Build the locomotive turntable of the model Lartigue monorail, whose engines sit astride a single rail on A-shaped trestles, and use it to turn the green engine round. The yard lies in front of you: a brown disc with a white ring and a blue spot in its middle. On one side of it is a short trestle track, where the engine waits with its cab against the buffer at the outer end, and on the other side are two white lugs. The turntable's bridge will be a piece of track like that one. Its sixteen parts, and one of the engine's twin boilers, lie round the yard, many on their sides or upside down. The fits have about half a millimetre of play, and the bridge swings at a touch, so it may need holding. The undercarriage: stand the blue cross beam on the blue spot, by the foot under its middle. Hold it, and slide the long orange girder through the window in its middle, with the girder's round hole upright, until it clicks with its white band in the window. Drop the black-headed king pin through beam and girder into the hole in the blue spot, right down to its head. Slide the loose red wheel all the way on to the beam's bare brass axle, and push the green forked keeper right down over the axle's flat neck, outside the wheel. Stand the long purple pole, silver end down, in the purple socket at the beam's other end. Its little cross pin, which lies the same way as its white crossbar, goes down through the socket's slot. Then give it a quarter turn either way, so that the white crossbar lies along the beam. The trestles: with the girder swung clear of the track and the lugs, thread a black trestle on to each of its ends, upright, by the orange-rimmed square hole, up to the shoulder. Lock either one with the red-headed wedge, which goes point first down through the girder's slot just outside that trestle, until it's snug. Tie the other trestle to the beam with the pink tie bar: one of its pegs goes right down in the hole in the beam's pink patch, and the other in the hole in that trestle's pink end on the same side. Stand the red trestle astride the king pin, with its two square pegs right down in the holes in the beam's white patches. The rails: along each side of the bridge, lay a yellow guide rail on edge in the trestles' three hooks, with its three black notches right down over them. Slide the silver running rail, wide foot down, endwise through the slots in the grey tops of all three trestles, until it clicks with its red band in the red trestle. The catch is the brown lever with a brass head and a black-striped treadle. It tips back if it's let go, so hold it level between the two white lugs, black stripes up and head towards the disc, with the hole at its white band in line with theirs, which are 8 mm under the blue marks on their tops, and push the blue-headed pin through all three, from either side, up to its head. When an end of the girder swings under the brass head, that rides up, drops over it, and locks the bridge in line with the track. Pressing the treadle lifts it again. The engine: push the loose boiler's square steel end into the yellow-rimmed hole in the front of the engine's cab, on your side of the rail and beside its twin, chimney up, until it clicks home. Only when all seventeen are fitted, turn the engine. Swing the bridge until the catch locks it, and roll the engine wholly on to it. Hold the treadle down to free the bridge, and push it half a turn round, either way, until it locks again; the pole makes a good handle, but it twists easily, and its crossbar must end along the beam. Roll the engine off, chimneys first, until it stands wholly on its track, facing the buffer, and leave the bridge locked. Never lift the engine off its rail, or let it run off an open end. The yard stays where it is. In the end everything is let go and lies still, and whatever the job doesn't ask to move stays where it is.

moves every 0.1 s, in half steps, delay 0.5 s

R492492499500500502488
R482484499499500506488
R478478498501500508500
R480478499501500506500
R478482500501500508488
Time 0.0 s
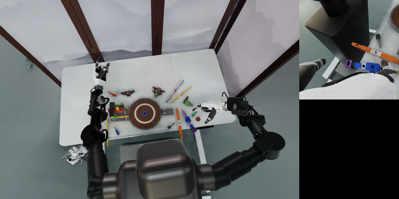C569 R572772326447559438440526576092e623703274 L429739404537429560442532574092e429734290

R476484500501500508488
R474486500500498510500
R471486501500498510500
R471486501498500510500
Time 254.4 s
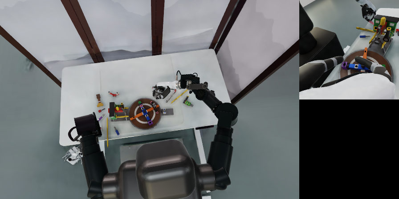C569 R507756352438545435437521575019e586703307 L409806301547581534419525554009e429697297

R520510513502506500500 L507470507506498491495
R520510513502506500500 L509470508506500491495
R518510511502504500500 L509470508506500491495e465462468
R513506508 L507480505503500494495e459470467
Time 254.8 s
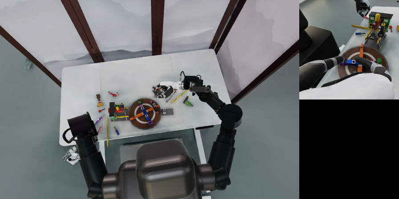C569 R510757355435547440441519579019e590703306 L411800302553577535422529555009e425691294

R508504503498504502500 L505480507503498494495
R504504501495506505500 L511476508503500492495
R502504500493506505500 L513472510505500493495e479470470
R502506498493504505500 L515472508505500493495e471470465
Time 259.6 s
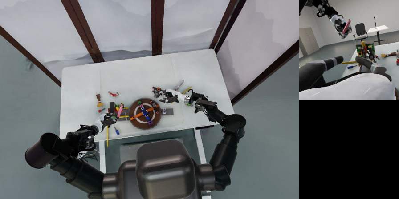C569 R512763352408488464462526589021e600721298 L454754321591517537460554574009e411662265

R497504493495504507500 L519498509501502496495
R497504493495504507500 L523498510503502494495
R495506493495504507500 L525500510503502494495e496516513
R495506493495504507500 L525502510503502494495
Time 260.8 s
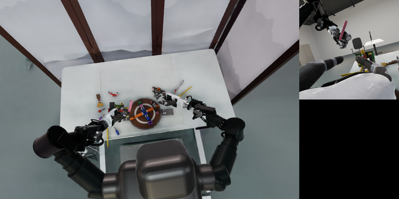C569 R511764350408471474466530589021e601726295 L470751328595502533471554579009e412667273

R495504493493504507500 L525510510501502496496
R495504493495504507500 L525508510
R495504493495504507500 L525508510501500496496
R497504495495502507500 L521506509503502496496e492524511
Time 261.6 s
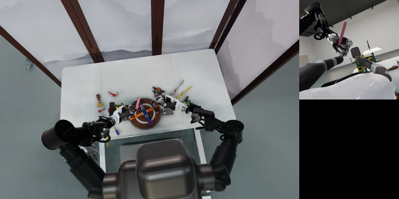C569 R510765348410461482468533589021e601730293 L480752333595495530477553581009e415673281

R493502493495504507500 L525516510
R495502495495504507500 L525516510e504526515
R495504493492504509500 L525514510e500528512
R495502495495504507500 L513516506
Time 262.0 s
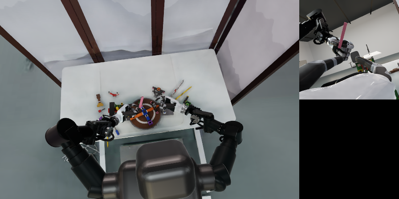C569 R509765348411457486469535588021e601732292 L484754335595493529479553582009e415678284

R493502495495504507500 L513518506
R494500497495504507500 L515518507
R493500495495504507500 L515518507
R495500495495504507500 L513516506
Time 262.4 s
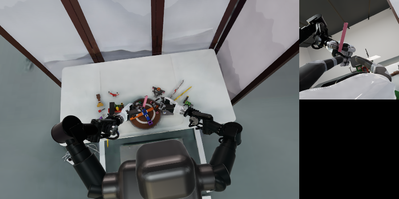C569 R509765347413452490470537588021e600734291 L490756337596493529479553582009e418681287

R495502495495502505500 L511514506e495526505
R494500497495502505500 L510514504e491526505
R494498497495502505500 L501518504
R496500497495502503500 L505512505
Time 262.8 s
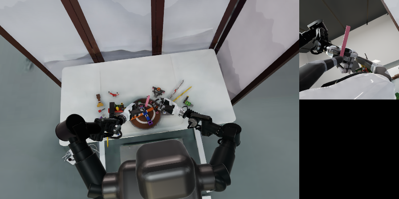C569 R508765346415447495471538588021e600736291 L493760339596494529479553582009e419685290

R496502497497504504500 L510508504
R496502497 L508508503
R495502495497502504500 L506508503e494518501
R496500497 L504506503e492518501
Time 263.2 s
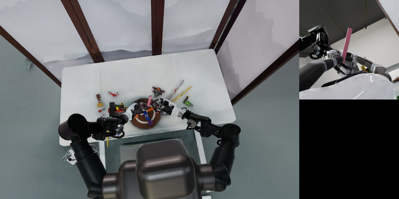C569 R507765346417444498471540587021e599737290 L495762340596494529479553582009e420689291

R494498497497500504500 L498508502
R494496499497502504500 L498504502
R492496499495502503500
R492496499
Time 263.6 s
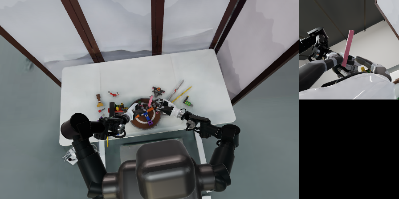C569 R507765346418443500472540587021e599738290 L497764340596494528479553582009e421691292

R490496496497500504500
R490496498 Le488510496
R492496499497502504500 Le488512496
R492496499 L494502501
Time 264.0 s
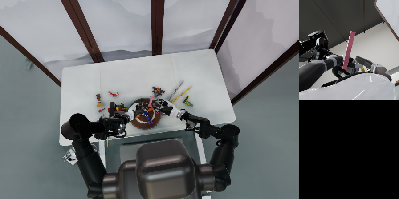C569 R506764346419441502472541587021e599738289 L497765340596494529479553582009e420693292

R492496497497502504500
R494496499
R496498499
R496500497
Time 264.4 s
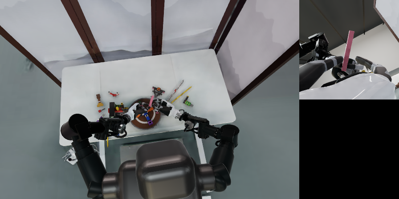C569 R505764346420440503472542586021e598739290 L497765340596494528479553582009e419694292

hold
hold
hold
hold
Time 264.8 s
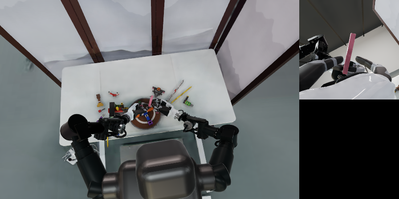C569 R504763346421439505472542586021e598739289 L497765341595494529479553582009e419694292

R496496501
R492492501498502500500
R488488500
R488486500500502502500
R489488502
R490490500
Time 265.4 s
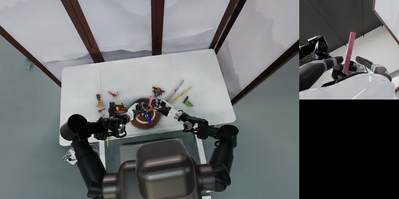C569 R503763346421439505472543586021e598739289 L497765341596494529479553582009e418694292

R492494501500500500491
R492496501500500500491
R494496501500500500491
R496496501500500500494
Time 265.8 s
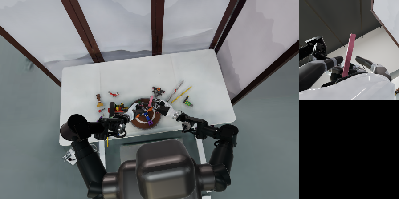C569 R501761346422438507474544586021e597739290 L497765341596494529479553582009e418694292

R498496502500500500491
R498496502500498500493
R498498502500498500495
R500498502502500500495
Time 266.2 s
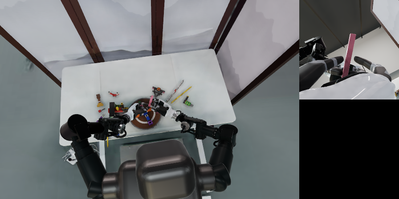C569 R500760346422438508474544586015e597739290 L497765341596494529479553582009e418694292

R500498502502500500495
hold
hold
hold
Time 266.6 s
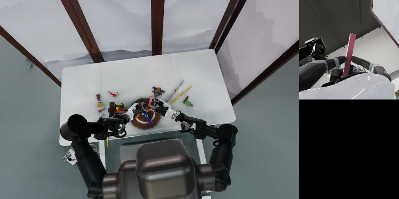C569 R500760346422438508474544586008e596739290 L497765341595494529478553582009e418694292

hold
L502500498500500500514
L500500498500500500509
L498498498500500500517
L494496499500500500515
L491496503500498500508
L493496505
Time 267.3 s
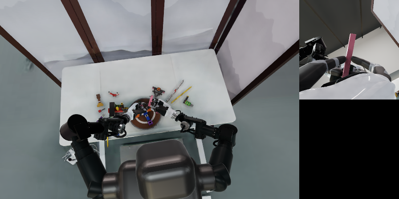C569 R499760346422438508474544586008e596739290 L497765341595494529478553582009e418694292

L495496505
L495496505
L495496507
L497498506
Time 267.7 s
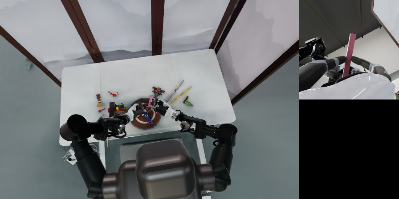C569 R499760346422438507474543586008e596739291 L497765340596494529479554582022e418694291

L491492503
L486486502
L480484501
L478482500
L482486501
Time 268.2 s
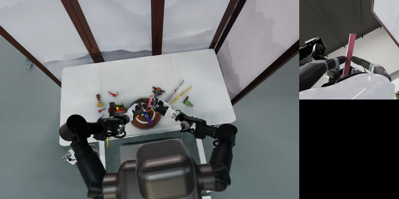C569 R499760346422438507474543586008e596739291 L496764340595494529479554582022e417693291

L480490501e480496485
L474494500
L469494501500498500500
L470496499
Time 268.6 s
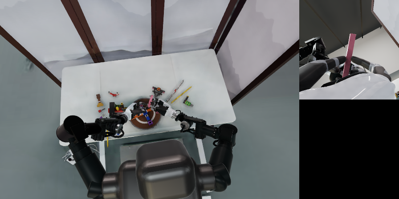C569 R499760346422438507474543586008e596739291 L493762340595494529478553582022e415692289

L476494500502498500500
R498498500508496487495 L486496502
R498496500516492476495 L496498499
R501486506521490473495
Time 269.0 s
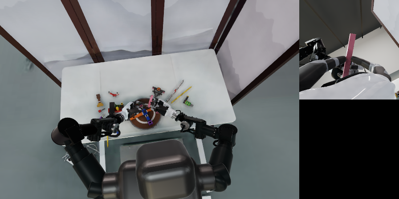C569 R499760346422438507474543586008e596739291 L489760340595494529478553582022e412690286

R500486510521490471495
R500484512523490471495
R500484510523490471495
R498488512521490471495
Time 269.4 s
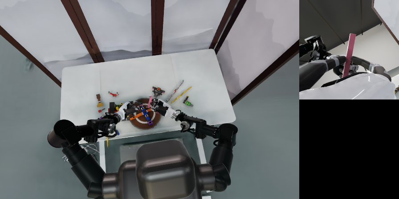C569 R499760345418443504474542587008e597738291 L485759340595494531477552582023e409689284

R498488512521490473495
R496490513523490473495
R496494513523490471495
R495496515523492471495
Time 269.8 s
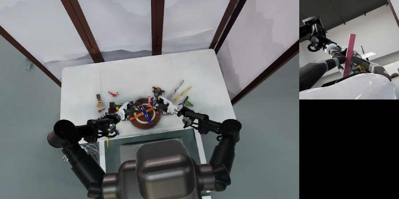C569 R498759346408461490476534591008e598730295 L485759340595494531477552582023e409689284

R497498516523492473496
R496500513521490473496
R495504515521490471496
R492506515521490471496
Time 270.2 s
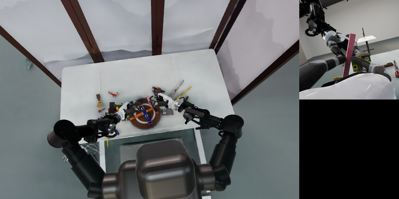C569 R497759348404483478474526593008e598723298 L485759340595494530477552582023e409689284

R490508513521490473496
R490510513523490473496
R490512513523490473496
R490514513521490473496
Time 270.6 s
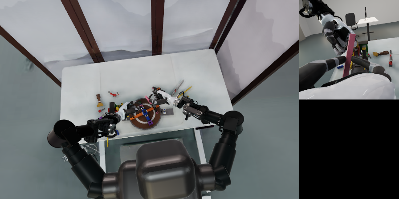C569 R497761350405507471472518594008e596716302 L485759340595494530477552582023e409689284

R490518511521490473496
R490508509513494484496
R491508507510494485496
R494518509516492478496e479496507
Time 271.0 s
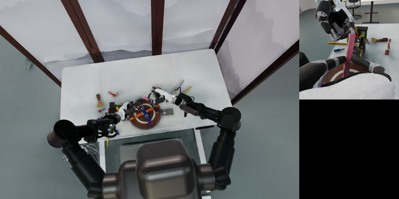C569 R496765352411532467468510594008e591711305 L485759340595494530477552582023e409689284

R493512507513494484496e483498505
R493514507512496486496
R496522510515494480496
R493516507513494482496
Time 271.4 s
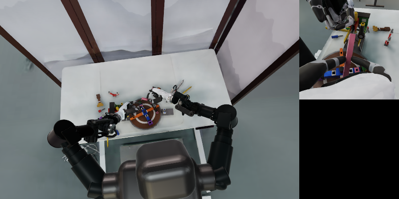C569 R495769353420549466464504593008e586708307 L485759340595494530477552582023e409689284

R491516507513494484496
R493520507515492482496
R493520507513492482496
R491520507513494482496
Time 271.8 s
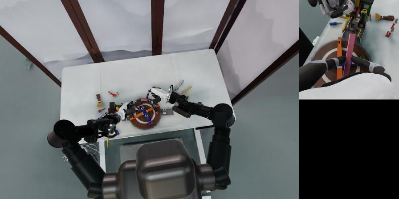C569 R494773355429563469460501592008e583707308 L485759340595494530477552582023e409689284

R493522505515494482496
R491522505513492482496
R493512505508496489496
R493510503508496491496
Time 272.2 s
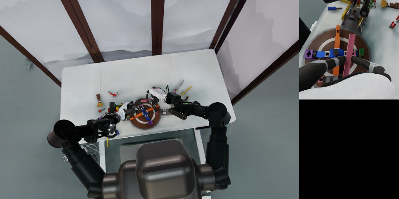C569 R494778356439574472455498589008e577707309 L485759340595494530477552582023e409689284

R499516504510496487496
R495516505510496485496
R493514505510496487496
R493508503507496493496
